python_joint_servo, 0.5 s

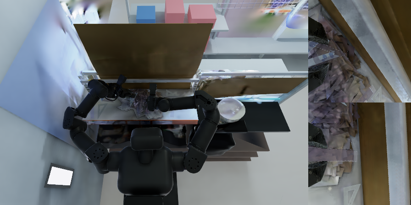R joints -113 -32 112 -121 -152 -12 -74, 501 -38 72, 60 -4 -80, -8 -100 -1, 27. L joints -76 49 -57 -95 87 70 -1, 558 125 55, 38 -53 -76, -69 -71 16, 41. Camera -134 -42 1161, 48 0 -88, 0 -100 0
right.servo_j([-1.979, -0.552, 1.962, -2.113, -2.647, -0.204, -1.289])
right.gripper.move(0.027)
left.servo_j([-1.322, 0.861, -0.994, -1.653, 1.511, 1.223, -0.025])
left.gripper.move(0.041)

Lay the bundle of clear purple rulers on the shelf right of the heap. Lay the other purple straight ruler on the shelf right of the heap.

right.servo_j([-1.984, -0.554, 1.962, -2.119, -2.641, -0.213, -1.289])
right.gripper.move(0.021)
left.servo_j([-1.326, 0.863, -0.991, -1.652, 1.512, 1.224, -0.027])
left.gripper.move(0.018)
